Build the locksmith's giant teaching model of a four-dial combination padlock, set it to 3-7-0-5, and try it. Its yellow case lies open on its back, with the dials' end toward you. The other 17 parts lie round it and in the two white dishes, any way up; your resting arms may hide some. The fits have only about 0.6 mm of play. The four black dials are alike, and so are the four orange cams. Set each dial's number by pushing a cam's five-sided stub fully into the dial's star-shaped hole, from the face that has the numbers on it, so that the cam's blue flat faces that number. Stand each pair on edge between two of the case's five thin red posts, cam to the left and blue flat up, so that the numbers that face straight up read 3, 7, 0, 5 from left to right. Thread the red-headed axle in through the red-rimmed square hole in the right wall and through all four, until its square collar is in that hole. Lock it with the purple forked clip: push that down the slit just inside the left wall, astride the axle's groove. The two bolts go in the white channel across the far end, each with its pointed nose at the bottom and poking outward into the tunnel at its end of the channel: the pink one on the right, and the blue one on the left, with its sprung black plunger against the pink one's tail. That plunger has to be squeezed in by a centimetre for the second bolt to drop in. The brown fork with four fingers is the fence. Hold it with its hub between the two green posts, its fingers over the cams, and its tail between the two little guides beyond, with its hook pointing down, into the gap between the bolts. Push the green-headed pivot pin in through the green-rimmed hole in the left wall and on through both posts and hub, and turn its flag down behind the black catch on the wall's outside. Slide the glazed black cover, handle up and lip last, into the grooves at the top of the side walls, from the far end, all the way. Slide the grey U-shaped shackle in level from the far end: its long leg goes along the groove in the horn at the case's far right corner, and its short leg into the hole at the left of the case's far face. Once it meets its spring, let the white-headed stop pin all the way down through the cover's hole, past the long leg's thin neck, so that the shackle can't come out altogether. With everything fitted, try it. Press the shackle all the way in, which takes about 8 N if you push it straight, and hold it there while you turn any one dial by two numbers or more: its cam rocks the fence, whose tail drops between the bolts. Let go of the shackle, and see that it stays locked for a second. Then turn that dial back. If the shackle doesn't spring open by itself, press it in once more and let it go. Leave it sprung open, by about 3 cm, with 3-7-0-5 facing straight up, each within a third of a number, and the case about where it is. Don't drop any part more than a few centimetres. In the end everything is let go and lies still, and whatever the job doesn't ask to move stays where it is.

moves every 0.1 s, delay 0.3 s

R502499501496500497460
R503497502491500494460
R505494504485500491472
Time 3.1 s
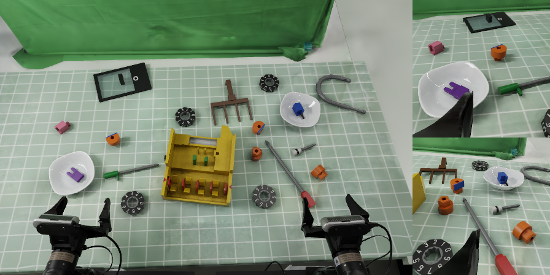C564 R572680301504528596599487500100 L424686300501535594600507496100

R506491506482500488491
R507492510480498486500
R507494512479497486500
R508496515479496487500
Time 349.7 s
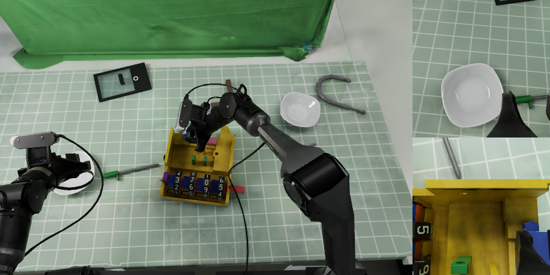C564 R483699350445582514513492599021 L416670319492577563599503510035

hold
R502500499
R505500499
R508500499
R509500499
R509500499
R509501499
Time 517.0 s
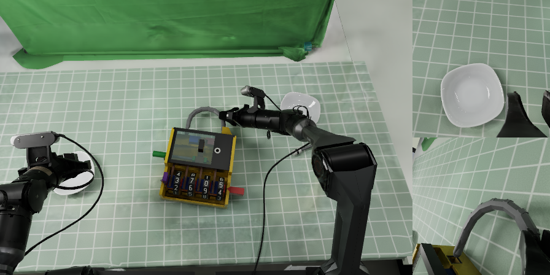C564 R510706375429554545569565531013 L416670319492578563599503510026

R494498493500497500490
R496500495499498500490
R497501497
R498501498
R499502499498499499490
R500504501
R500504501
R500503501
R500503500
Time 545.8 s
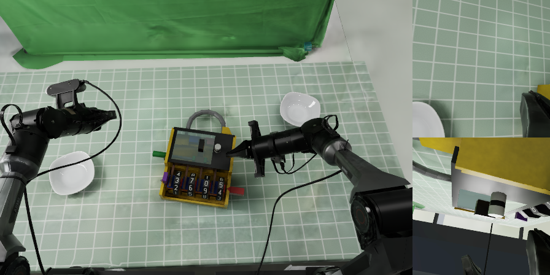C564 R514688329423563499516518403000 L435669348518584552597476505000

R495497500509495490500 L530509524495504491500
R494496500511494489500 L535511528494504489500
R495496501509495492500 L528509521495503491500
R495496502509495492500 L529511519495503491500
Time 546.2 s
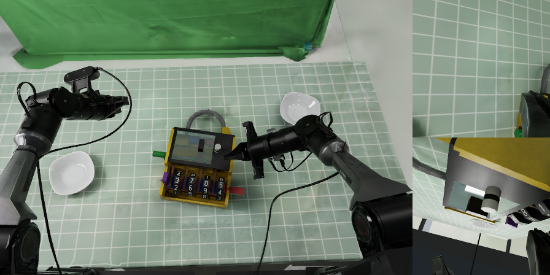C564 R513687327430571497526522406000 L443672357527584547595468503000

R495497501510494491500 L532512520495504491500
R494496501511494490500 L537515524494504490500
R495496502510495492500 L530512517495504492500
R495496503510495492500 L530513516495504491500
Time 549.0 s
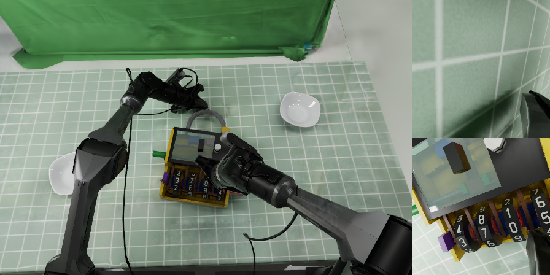C564 R505688315494596526588518455000 L500712382574566511566425507000

R488511494513488485500 L503500497
R489510495511489488500 L502500498
R490509496509491490500
R492508497507493492500
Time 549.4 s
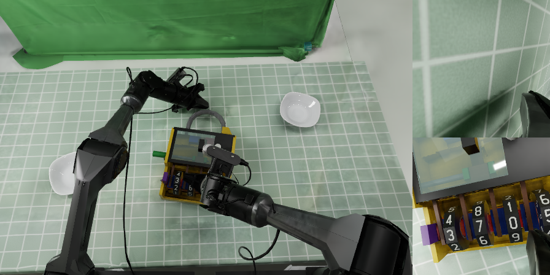C564 R503690313505592538595507469000 L501712381575566510565425506000

R494509497506494493500
R494510497505494493500
R494511496505494493500
R495511496504494493500
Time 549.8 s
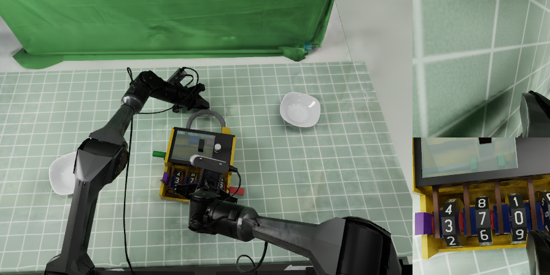C564 R501692311511587547597500478000 L501712381575565510565424507000

R496509497503496495500
R497507498501497497500
R498505499
R498505499
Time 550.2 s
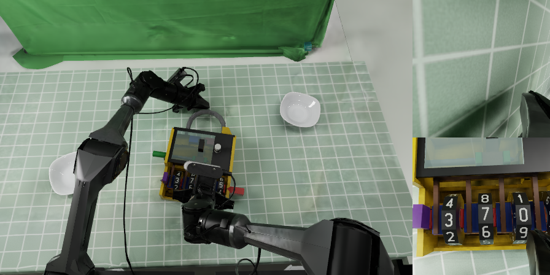C564 R499694311514584552598494482000 L501712381575565510565424507000

R497505499
R497505498
R498504499
R498502500
R498501500
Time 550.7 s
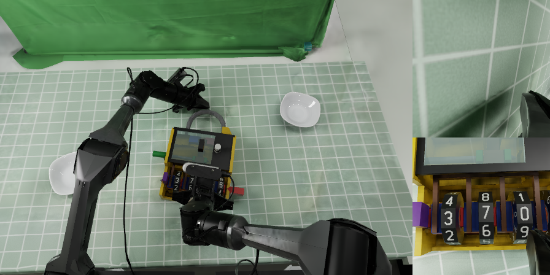C564 R499694310515584552598493482000 L501712381575565510565424507000

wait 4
R499503502 L501500496
R500506504 L501501492
R501509505 L504501487499502500500
R503511506 L507499484499504499500
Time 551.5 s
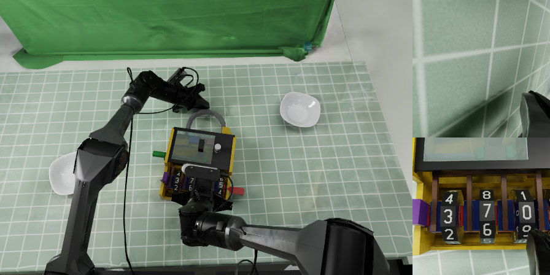C564 R499695310515584553598493484000 L501712380575566509565424507000

R505510506500502499500 L510499480498506499500
R506509505 L513501476496507499500
R507508504500503498500 L516502472495509500500
R507507504499503498500 L518504468494510500500
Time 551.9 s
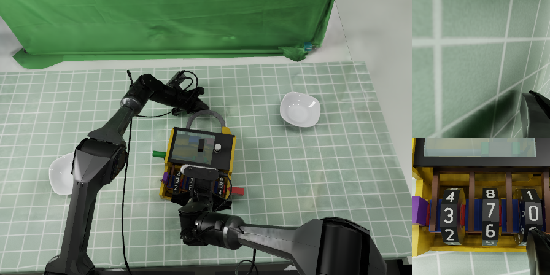C564 R499698311515584553599492486000 L501713379575566510565424507000

R508508504499503498500 L518505464493510500500
R509510504499503498500 L519505460493511500500
R508509504499503498500 L520506458493511499500
R508509503499503498500 L521507456493511499500
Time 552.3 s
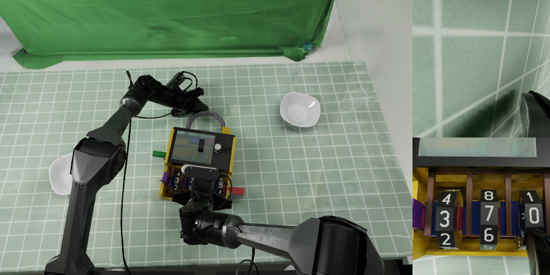C564 R499699312515583553599492485000 L501713378575566509565424507000

R508510502498503498500 L522507454493512499500
R508510502498503498500 L523507453492513500500
R508510502498503498500 L523507456492513500500
R508510503498503498500 L524507456492513500500
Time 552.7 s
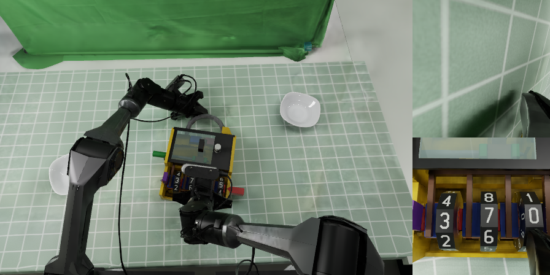C564 R499699312515583553599492485000 L500713375575565508565424507000

R508510502498503498500 L524508454492513499500
R508510502498503498500 L525508453492513499500
R508510502498503498500 L525508453491514499500
R508510502498503498500 L525508450491515500500
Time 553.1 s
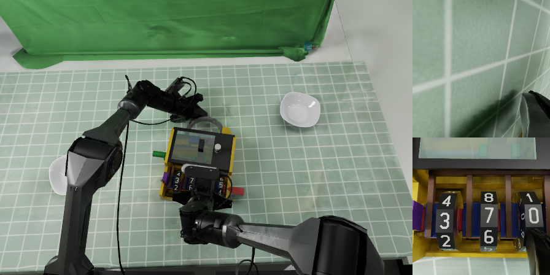C564 R499699312515583553599492485000 L500713372575566508565425507000

R508510503498503498500 L526509447490516500500
R508510503498503498500 L526508447490516499500
R508510502498503498500 L526507448490516499500
R508510502498503498500 L526507448489517499500
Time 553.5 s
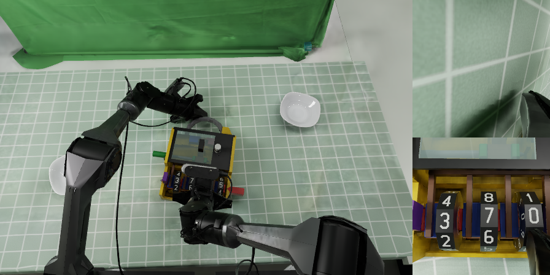C564 R499699312515583553599492485000 L500713373575566510565424507000

R508510503498503498500 L526507448489517499500
R508510503498503498500 L526508448489517499500
R508510502498503498500 L526509447489517499500
R508510502498503498500 L526508447489517499500
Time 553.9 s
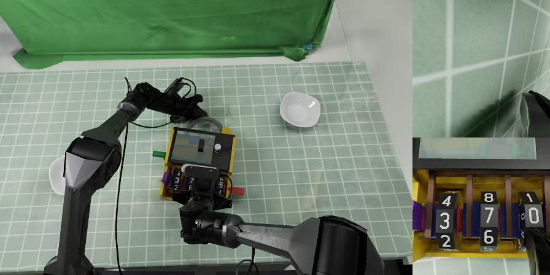C564 R499699312515583553599492485000 L500713373575565511565424507000

R508510502498503498500 L526508448489517499500
R508510502498503498500 L526507448489517499500
R508510503499503498500 L526507448489517499500
R508510502498503498500 L526508448489517499500
R509508505498503497500 L526508448489517499500
R511507508498503497500 L526508448489517499500
R511508512497503497500 L526508447489517499500
R511508516496503497500 L526508447489517499500
R510510518496503498500 L526508448489517499500
R510512520496503498500 L526507448489517499500
R511512518498503497500 L526507448489517499500
R511512518499503497500 L526508448489517499500
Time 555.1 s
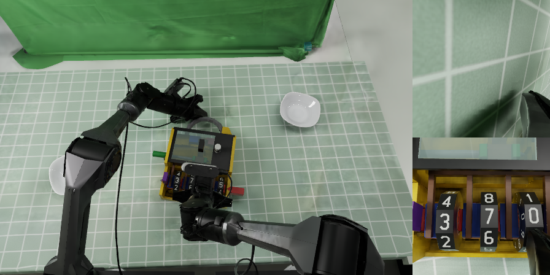C564 R499698313515585551599491486000 L500713373575565511565424507000

R510508519501503498500 L526508448489517499500
R510503521502503498500 L526508448489517499500
R508497523503503499500 L526508447489517499500
R506492522503502500500 L526508447488517499500
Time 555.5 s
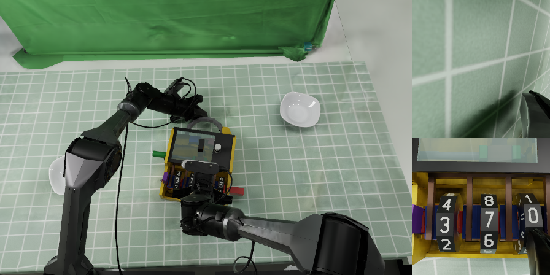C564 R499698313515586549599491486000 L500713373575565511565424507000

R503491510502501501500 L526508448489517499500
R498488500 L526507448489517499500
R495490490502501502500 L526508447488517499500
R494492483502501502500 L526508448488517499500
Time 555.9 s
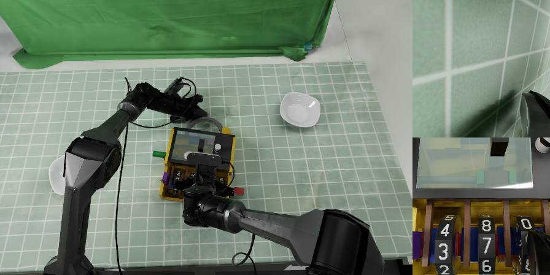C564 R501697319516584552598491485000 L500713373575565511565424507000

R496493486502502503500 L526508447488517499500
R500499488501502502500 L526509447488517499500
R502504490 L526509447488517499500
R502504492 L526509447488517499500
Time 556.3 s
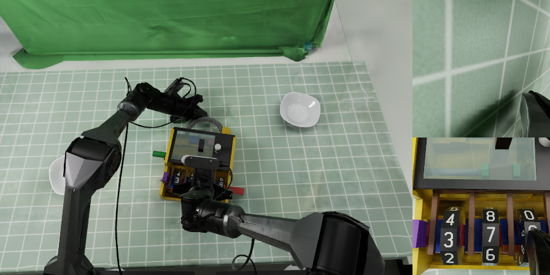C564 R499696316515584553599492486000 L500713373575565511565424507000

R502504495500502500500 L526509447488517499500
R503505498 L526509447488517499500
R503504499 L526509447488517499500
R505506500500502499500 L526509447488517499500
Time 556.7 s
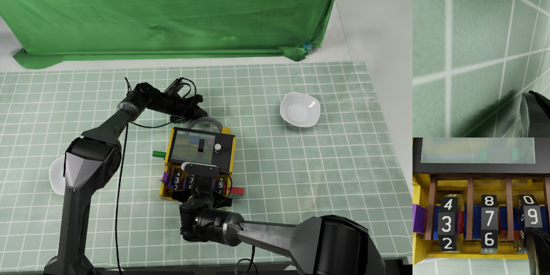C564 R499698312515584553599492485000 L500713373575565511565424507000

R505507502 L526509447488517499500
R505507502499502499500 L526509447488517499500
R506508503499503498500 L526509447488517499500
R507509503499503498500 L526509447488517499500
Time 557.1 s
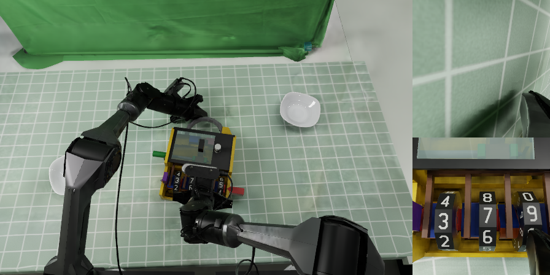C564 R499699312515583553598492485000 L500713373575565511565424507000

R507509504499503498500 L526509447488517499500
R507509504499503498500 L526509447488517499500
R507509503499503498500 L526509447488517499500
R507508503499503498500 L526509447488517499500
R507509504499503498500 L526509447488517499500
R507509504499503498500 L526509447488517499500
R507508503499503498500 L526509447488517499500
R507508503499503498500 L526509447488517499500
R507509504499503498500 L526509447488517499500
R507509503499503498500 L526509447488517499500
R508508506499503497500 L526509447488517499500
R509507509499503497500 L526509447488517499500
R510507512498503497500 L526509447488517499500
R510507516497503497500 L526509447488517499500
R510507516497503497500 L526509447488517499500
R509509517498503498500 L526509447488517499500
R509511519498503498500 L526509447488517499500
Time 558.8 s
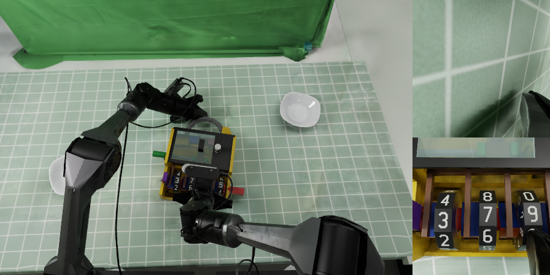C564 R499699312515584552599491485000 L500713373575565511565424507000

R509513520498503498500 L526509447488517499500
R509516521498502498500 L526509447488517499500
R509518522498502498500 L526509447488517499500
R508520518498502498500 L526509447488517499500
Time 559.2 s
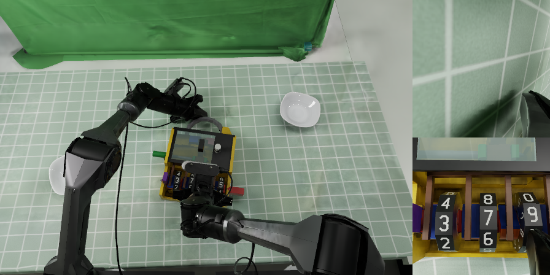C564 R499698313515585550599491485000 L500713373575565511565424507000

R507522511497502498500 L526509447488517499500
R506522499496501497500 L526509447488517499500
R505518493495501497500 L526509447488517499500
R504517491495501497500 L526509447488517499500
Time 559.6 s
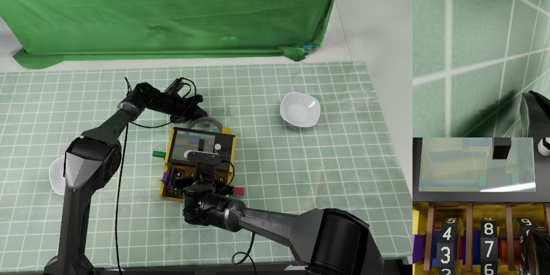C564 R500698321515584552599492485000 L500713373575565511565424507000

R505517491495502497500 L526509447488517499500
R505517491495502497500 L526509447488517499500
R505517491495502497500 L526509447488517499500
R504517491495502497500 L526509447488517499500
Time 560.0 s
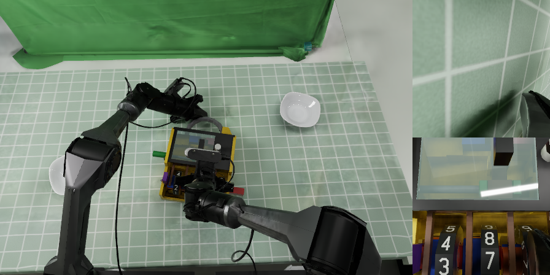C564 R500698322515584552599492485000 L500713373575565511565424507000

R504517491495501498500 L526509447488517499500
R504517491495501498500 L522507454490514499500
R505517491495502497500 L518505462491512499500
R506517491495502497500 L513502473494509499500
R506517491495502497500 L509499482496507500500
R505517491495502498500 L505497493497504500500
R505517491495502497500 L503496501499502500500
R505517491495502497500 L503497502
R505517491495502497500 L503497505
R505517491495502498500 L502498509499501500500
R504517491495502498500 L501498513
R505517491495502497500 L499499514
